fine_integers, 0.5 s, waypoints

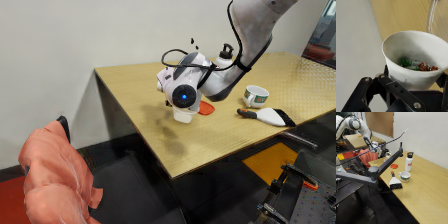R 733 -145 131, 63 -67 -39, -17 37 -91, 76. Camera 254 521 541, 48 -68 -55, -75 -64 14
73325,-14482,13073,-7000,21759,-13649,7575

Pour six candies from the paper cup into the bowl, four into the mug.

73046,-14474,13282,-6798,21605,-13587,7547
